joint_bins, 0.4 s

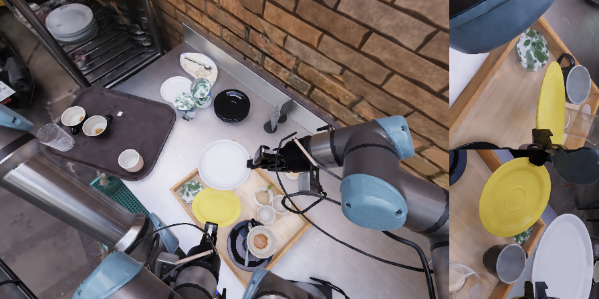R joints 72 -109 125 -89 -48 -24, 359 -49 237, 1 70 -71, 1 71 70, 5. L joints -30 -138 143 -77 -58 -30, 189 34 170, 60 -5 -80, 80 -6 60, 2. Camera 165 3 766, 39 5 -92, 13 -99 0

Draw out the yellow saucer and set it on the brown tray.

128 128 128 128 128 128 1 130 129 128 126 127 129 0
